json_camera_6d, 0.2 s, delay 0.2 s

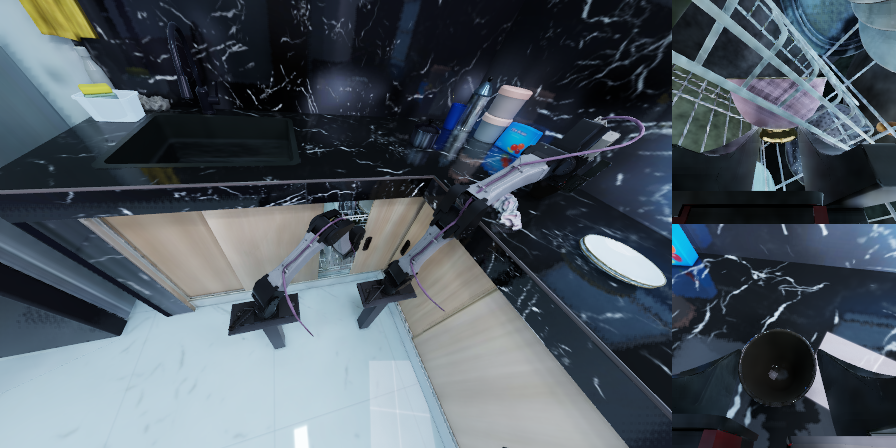R 720 -149 616, 86 -5 51, 39 70 -59, 86. L -6 -16 990, -34 -60 72, -71 67 22, 42. Camera 335, 11 -68 -72
{"right": {"position": [0.720, -0.149, 0.616], "rotation": [0.328, -0.709, -0.624, 0.392, 0.703, -0.593], "gripper": 0.086}, "left": {"position": [-0.006, -0.016, 0.990], "rotation": [0.619, 0.438, 0.652, -0.709, 0.670, 0.223], "gripper": 0.042}}

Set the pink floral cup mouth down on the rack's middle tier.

{"right": {"position": [0.720, -0.149, 0.616], "rotation": [0.328, -0.710, -0.623, 0.393, 0.702, -0.594], "gripper": 0.087}, "left": {"position": [-0.004, -0.017, 0.988], "rotation": [0.630, 0.438, 0.642, -0.706, 0.667, 0.238], "gripper": 0.000}}
